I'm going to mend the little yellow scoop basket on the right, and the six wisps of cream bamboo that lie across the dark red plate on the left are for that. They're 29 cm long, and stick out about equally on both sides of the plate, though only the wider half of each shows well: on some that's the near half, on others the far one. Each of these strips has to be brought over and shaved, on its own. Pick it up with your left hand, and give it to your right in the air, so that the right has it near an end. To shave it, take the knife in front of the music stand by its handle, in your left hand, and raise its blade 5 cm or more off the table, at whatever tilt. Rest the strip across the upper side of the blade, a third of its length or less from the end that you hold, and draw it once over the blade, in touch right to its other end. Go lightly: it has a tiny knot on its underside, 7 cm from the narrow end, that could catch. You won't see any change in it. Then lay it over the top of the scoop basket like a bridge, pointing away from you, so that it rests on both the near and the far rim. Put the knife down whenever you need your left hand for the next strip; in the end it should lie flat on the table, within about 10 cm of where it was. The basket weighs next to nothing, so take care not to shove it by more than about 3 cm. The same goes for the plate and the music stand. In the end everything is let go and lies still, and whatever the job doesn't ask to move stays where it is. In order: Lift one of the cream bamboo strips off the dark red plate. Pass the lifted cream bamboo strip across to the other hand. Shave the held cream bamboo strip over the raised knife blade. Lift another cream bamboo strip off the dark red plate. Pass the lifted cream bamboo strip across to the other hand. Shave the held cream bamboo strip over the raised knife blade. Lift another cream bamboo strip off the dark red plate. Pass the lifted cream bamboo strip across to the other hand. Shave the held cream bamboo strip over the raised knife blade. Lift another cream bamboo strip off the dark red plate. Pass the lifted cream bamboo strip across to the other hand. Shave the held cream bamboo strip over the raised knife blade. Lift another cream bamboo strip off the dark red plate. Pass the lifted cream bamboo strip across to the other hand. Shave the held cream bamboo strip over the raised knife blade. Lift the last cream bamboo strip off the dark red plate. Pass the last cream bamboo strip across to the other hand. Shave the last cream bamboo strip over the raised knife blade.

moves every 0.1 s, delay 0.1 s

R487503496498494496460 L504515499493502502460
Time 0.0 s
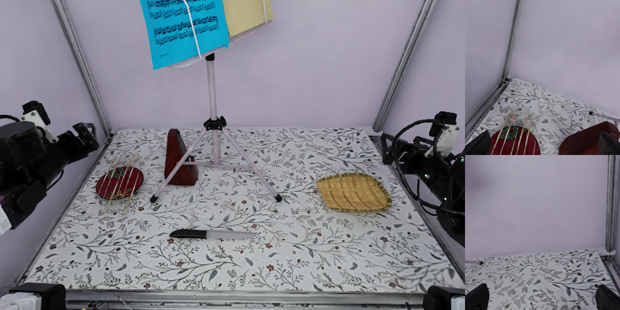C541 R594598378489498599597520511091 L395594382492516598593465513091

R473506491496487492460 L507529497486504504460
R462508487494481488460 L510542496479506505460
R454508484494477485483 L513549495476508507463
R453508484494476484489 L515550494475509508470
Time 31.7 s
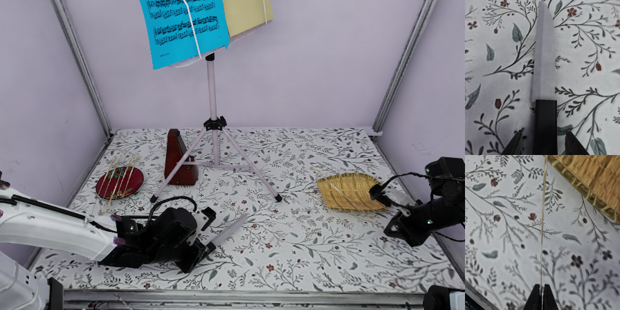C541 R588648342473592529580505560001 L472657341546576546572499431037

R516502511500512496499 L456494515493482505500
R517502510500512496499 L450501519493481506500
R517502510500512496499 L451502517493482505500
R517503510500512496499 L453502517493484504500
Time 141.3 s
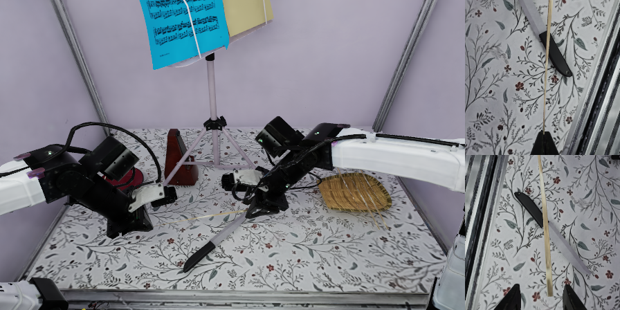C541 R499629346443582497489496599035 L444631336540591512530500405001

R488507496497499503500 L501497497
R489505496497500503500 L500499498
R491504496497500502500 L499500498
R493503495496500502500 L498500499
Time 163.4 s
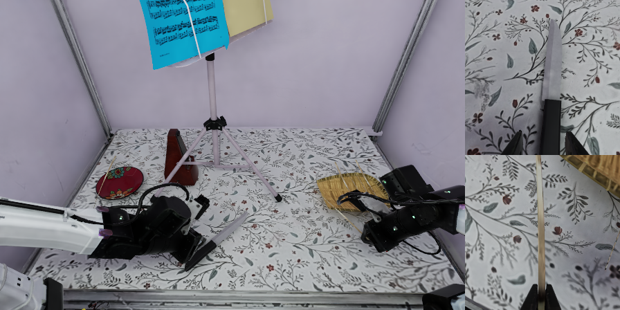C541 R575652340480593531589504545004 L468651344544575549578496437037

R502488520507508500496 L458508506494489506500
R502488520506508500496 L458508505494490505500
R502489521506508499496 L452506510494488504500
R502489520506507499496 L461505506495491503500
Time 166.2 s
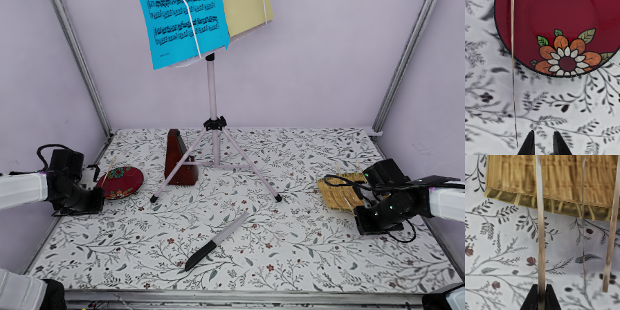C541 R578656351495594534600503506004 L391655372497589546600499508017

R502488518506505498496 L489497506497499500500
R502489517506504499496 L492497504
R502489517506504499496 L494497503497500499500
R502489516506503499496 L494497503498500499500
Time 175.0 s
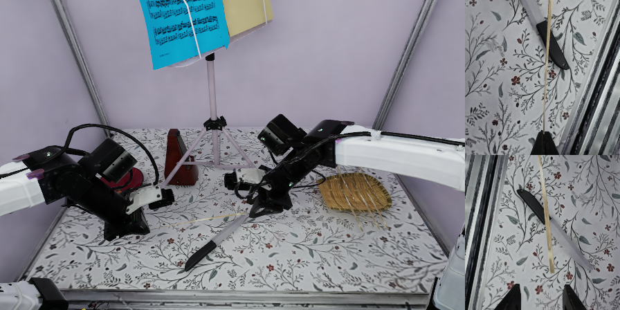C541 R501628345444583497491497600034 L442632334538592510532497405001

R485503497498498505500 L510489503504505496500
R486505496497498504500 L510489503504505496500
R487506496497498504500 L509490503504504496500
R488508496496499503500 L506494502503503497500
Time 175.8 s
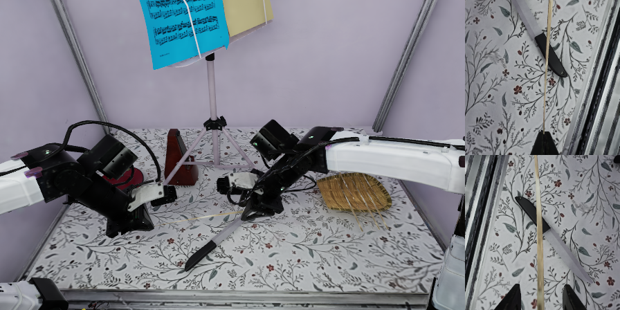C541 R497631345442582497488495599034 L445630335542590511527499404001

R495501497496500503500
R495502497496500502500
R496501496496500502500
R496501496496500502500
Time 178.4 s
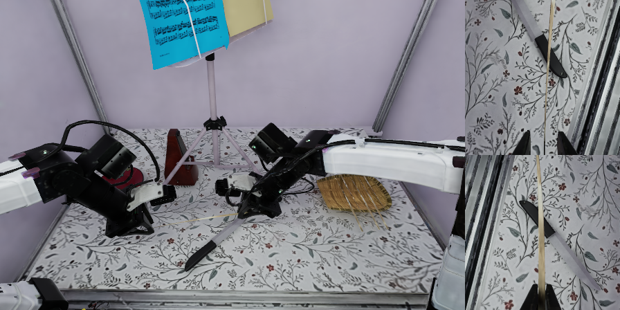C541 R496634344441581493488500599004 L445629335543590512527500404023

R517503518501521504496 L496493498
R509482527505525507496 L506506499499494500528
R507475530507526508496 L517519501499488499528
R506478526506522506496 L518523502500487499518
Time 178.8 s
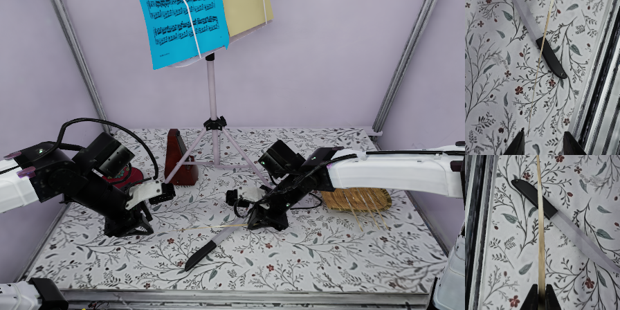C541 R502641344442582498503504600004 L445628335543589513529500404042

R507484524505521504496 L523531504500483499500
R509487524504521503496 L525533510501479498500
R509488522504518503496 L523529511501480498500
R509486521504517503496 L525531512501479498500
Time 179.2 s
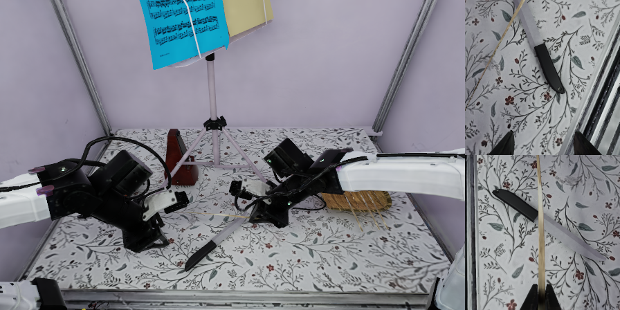C541 R503640347441580509520504598004 L454638333542589518542498409051

R508485522505517504496 L526530514502477497500
R507485520505515503496 L524528512503480497500
R508486519505514503496 L524532511503479497500
R507485519505514503496 L524531514503478497500
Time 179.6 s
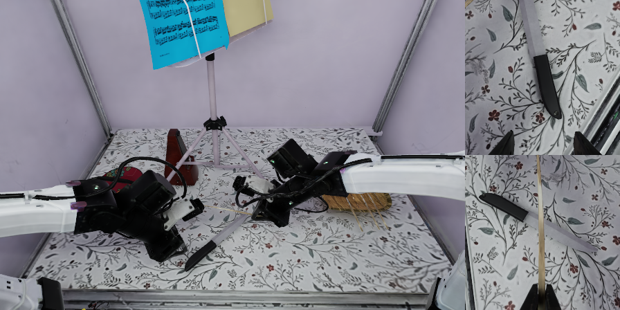C541 R504640349442580514529504596004 L460645334540589524555498416051

R507485517505513503496 L522528514503481497500
R507485517505512503496 L518530515503484498500
R506485516505510503496 L514527516504488498500
R506485515505509503496 L512526515504491498500
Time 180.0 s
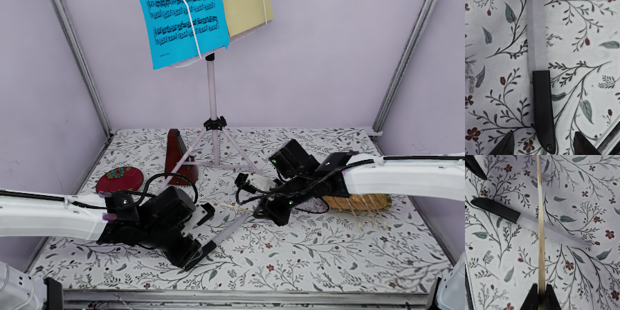C541 R505640351443580518536505593004 L467653337537588530566498425051

R505486514505508502496 L508521512503494499500
R505486514505507502496 L505517510503496500500
R505486513506507502496 L504515509502498500500
R504486513506506502496 L502516508502498501500
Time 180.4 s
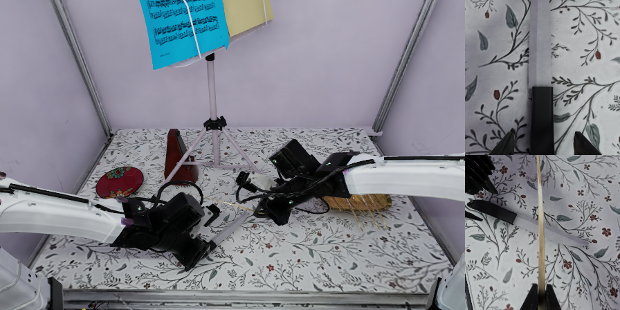C541 R506640352443580520539505592004 L471658340538586533570497429051

R504487511505505502496 L501516508
R502491508503504502496 L500515507
R501497505 L499515507
L499515506
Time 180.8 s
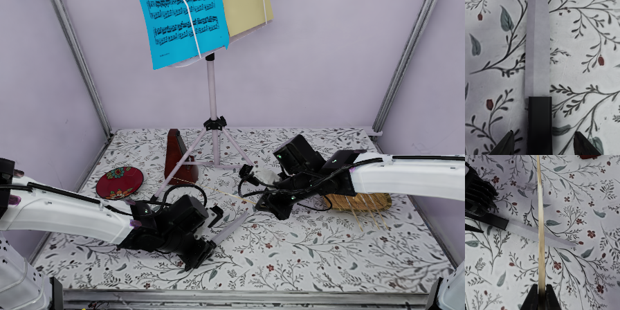C541 R507636355443577527544501590004 L473661341538586534570497429051

L498514506
L497512505502499502500
L496509505502499502500
L494508504501499503500
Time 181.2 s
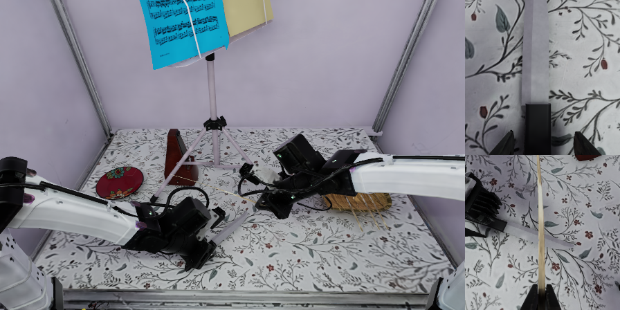C541 R507636355443577527544501590004 L474663341539586534570497429051

R500502499 L493508503501499503500
L492509503501499504500
L492509503501499504500
L492508503501499504500
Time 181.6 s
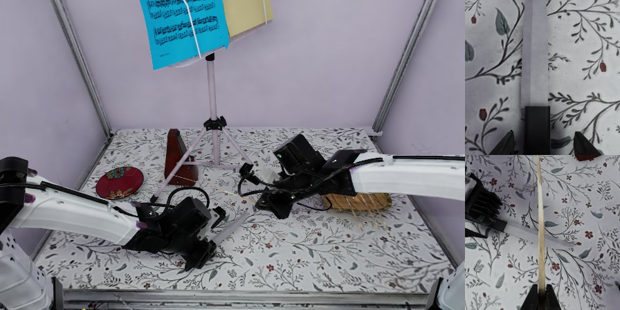C541 R507636355443577527544501590004 L474664342538586534570497429051

L494506502
L496503502
L498501501
hold
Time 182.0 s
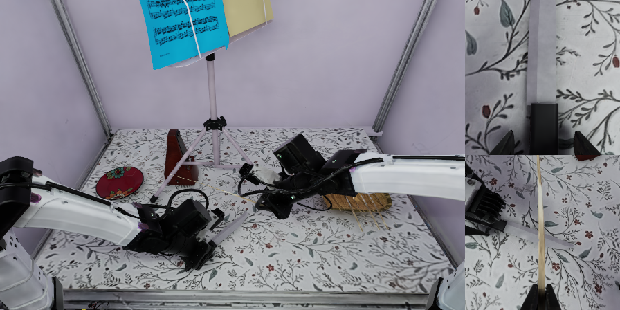C541 R507636355443577527544501590004 L473665342536586535571499430051

hold
hold
hold
L501500500500501500460
L501500500500500499460
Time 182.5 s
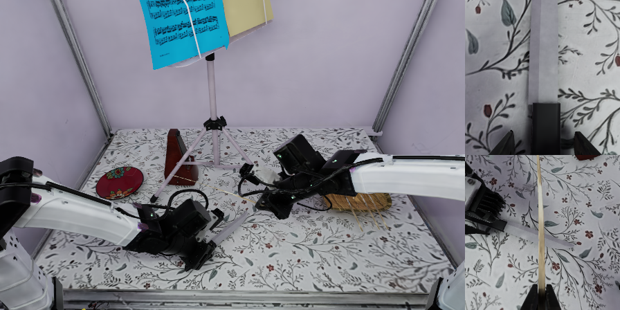C541 R507636355443577527544501590004 L473665342536586535571500430044

L500500500500500499463
L500500500500500499477
L500499500499500500477
L500499499499500500477
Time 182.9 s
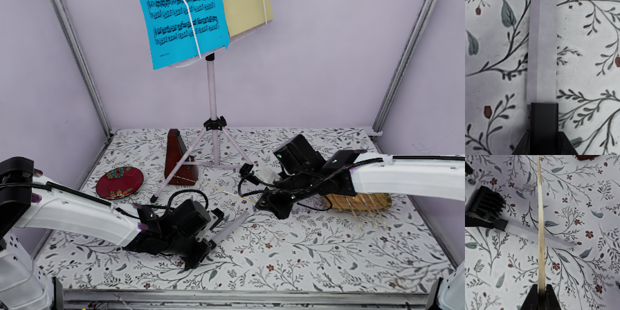C541 R507636355442577527544501590004 L473665342536586536571500430024

R500502500 L502485498
R500503501501499499496 L504470496499498500490
R500503501 L505468495
R500503502 L513457492500495498490
R500504502 L519452489501492497490
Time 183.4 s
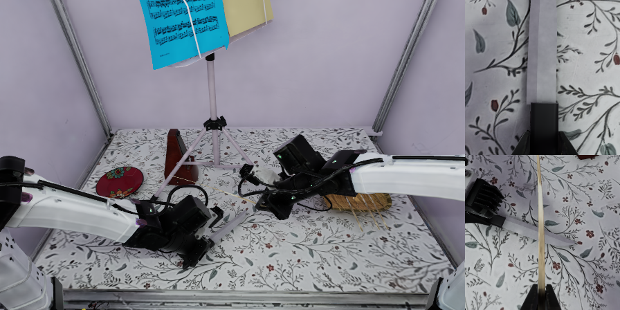C541 R507636355443577527544502590004 L472662342533588535572500430024

R500504503 L521452486501490497490
R500504503 L521450486501489496490
R499504503 L515453488501487497490
R499505502 L511456490501487498490
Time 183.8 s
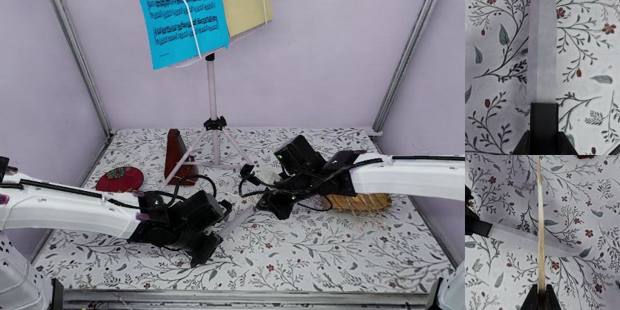C541 R507637355443577527544501590004 L478652338532587536575500434024

R499505501 L508463492501489498490
R499505502501499499496 L504468495501491498490
R499504502 L500472497501493499490
R499504502 L500473498501495498490
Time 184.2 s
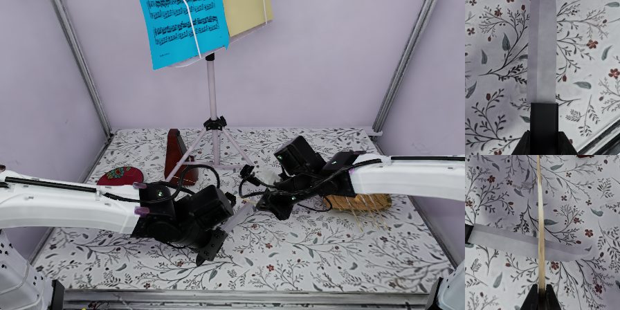C541 R507638355443577527544501590004 L481644336530587538580499440024

R499504502501498499496 L503472498502496497490
R500507502 L504475498502497497490
R499509502 L504478498502498497490
R499511501 L505479499503498496490
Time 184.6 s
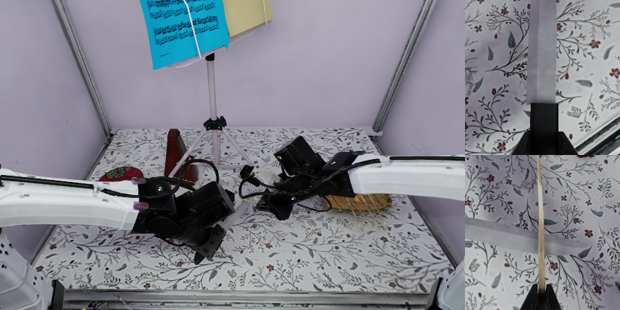C541 R508638356443577527544501590004 L480642336527588538581500441024

R499509501 L505481499503498496490
R498507501 L505481499503498496490
R498506501 L506481499503498495490
R498505502 L506482500502499495490
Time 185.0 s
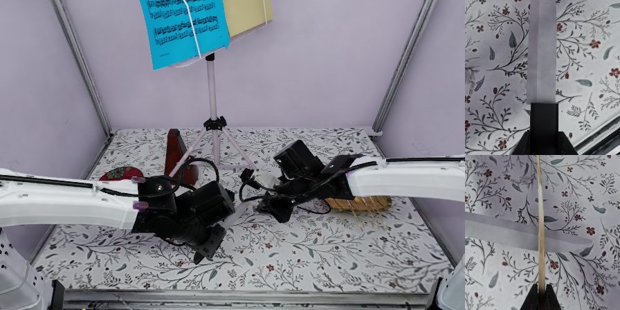C541 R508641356443578527543501590004 L481640335527588539581501442024

R498504501 L504486501502499496490
R498503501 L501492501
R499503501 L501497501
R500504500 L501498501
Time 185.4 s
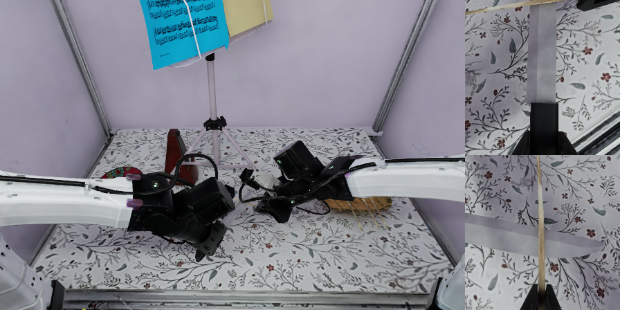C541 R507641356442577527543501590004 L481637335529587540582499443024

R500504500 L502498501
R500504500 L502498501
R501504500 L502498500
R501503500 L502498501
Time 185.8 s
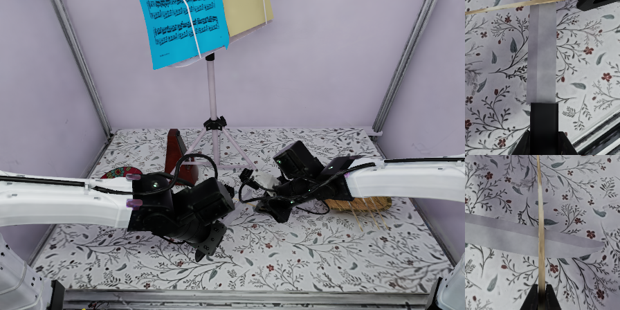C541 R507641356442577527543500591004 L481637335529587540582500443024

R502503500 L503498501
R502502499 L503498501
R502502500 L503498501
R502502500 L503498501
R502502500 L503498501
R502502500 L503498501
R502502500 L503498501
R502502499 L503498501
R501502499 L503498501
R501502499 L502498501
R501502499 L502498501
R501502499 L502498501
R501502499 L502498501
R501502499 L502498501
R501501499 L502498501
R501501499 L502498501
R503502498 L502499501
R506502497 L502498501
R511504495 L502499501
R516505492 L502499501
R524506489 L502499501
R531506486 L501499501
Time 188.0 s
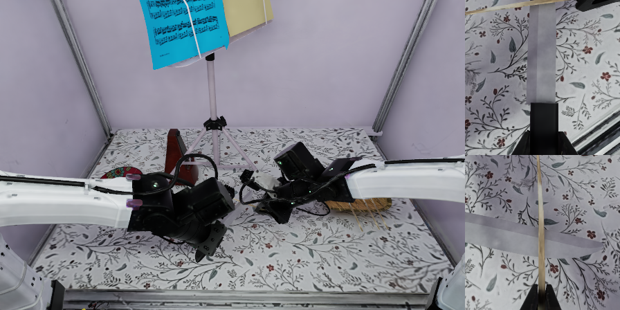C541 R508641356441576528542500591004 L482637335530587540582499442024

R537508484 L499499502
R539508482 L496500502
R541508480 L495501502501498502490
R541508478499499498496 L494501501500498503490
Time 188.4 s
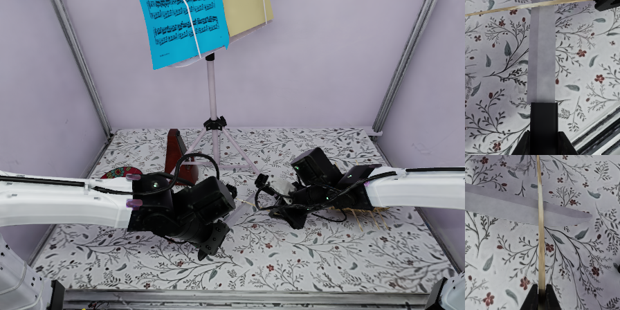C541 R519644353443577529545499590004 L483637335532586540581497441024

R541508477 L495502501
R539508476499497498496 L495502500
R539508477498497499496 L495503499
R538508477498496499496 L495504498
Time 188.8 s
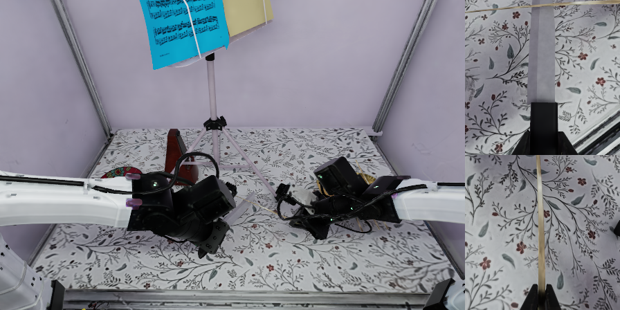C541 R531647348446579529546499589004 L483636336532585542582498442024

R537509477498496499496 L495505497498500502490
R535508477499496499496 L496505497
R533506478500495500496 L496505496
R533506478500495500496 L497505496
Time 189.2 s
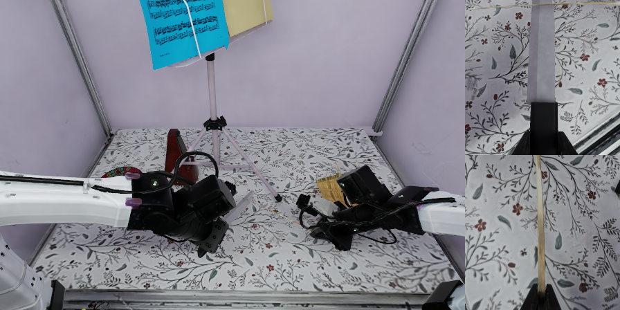C541 R546652342450583527547500588004 L483635336531585542582499443024

R531505480500495501496 L497505496
R530505480501495501496 L498506496
R529506480501494501496 L498506497
R529506480501494501496 L498506497
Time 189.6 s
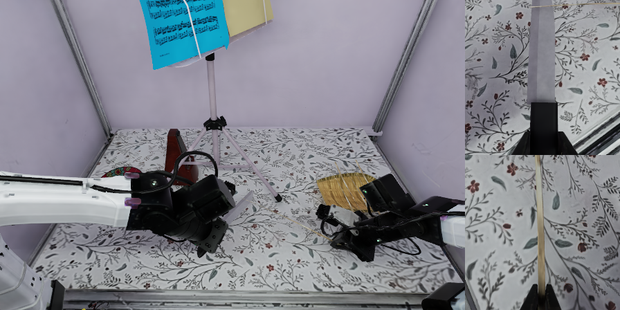C541 R558655337453584526548500588004 L482635336531585542582499443024

R526506481501494502496 L498506497
R524505483502494503496 L498505497
R517497488502497503496 L492518502502504500490
R511489494503500503496 L485530507505507498490
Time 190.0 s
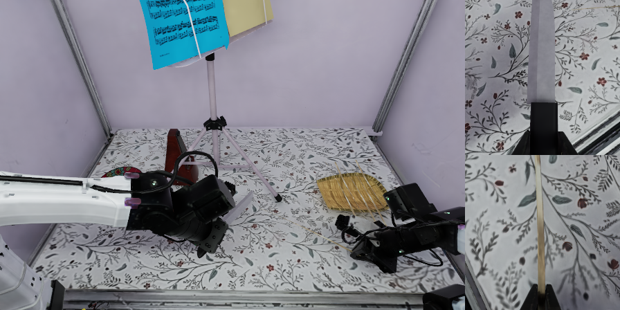C541 R568658332456587524549501587004 L482636336531585542582498443024

R504485498503501503496 L485532509506508497490
R500480503503505502496 L491527515508510494490
R499476509503507501496 L501517517509510491490
R498473514504509500496 L503515516510511490490
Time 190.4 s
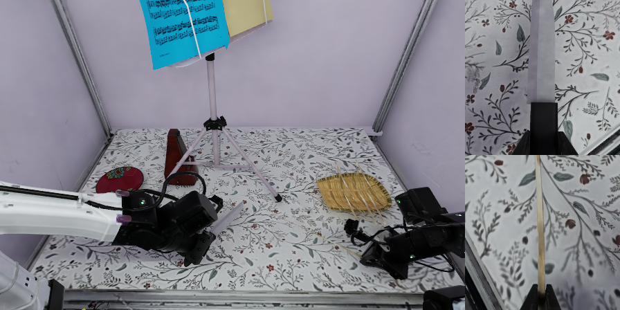C541 R572658329458588522553504585004 L474647337532585542579501439024

R498473516505509500496 L504511514509510492490
R498476515505509500496 L507508512507508492490
R499478514505509500496 L509506510506507493490
R498477515505508501496 L509505508505506494490
